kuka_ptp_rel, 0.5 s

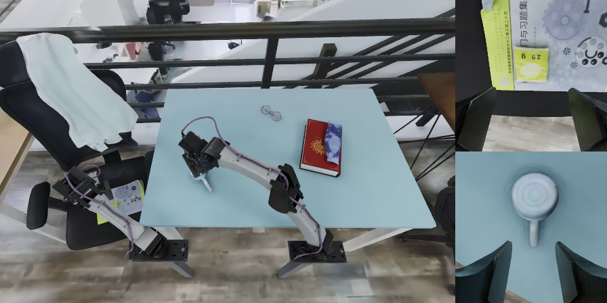R joints 59 133 129 -58 11 21, 289 148 126, 40 30 -86, 58 -81 -1, 52. L joints 58 148 85 -6 17 35, 272 685 -173, 43 15 -89, 34 -94 1, 87. Camera -181 30 974, 55 1 -84, 1 -100 -1

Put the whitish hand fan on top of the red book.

R: PTP_REL {A1 0.03, A2 0.00, A3 -0.13, A4 0.20, A5 -0.15, A6 -0.12}
R: GRIP(52.0)
L: PTP_REL {A1 -0.03, A2 -0.02, A3 0.09, A4 -0.03, A5 0.10, A6 -0.13}
L: GRIP(87.0)
